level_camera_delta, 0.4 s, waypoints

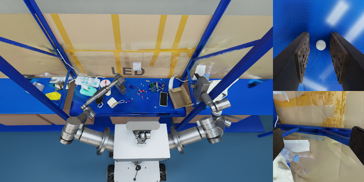R 451 891 600, -3 38 92, 2 -92 38, 78. L -125 1294 706, 4 100 2, 59 -1 -81, 23. Camera 1307, 2 87 49, 100 -2 0

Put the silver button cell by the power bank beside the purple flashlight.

R501498501 L498500502501500501479
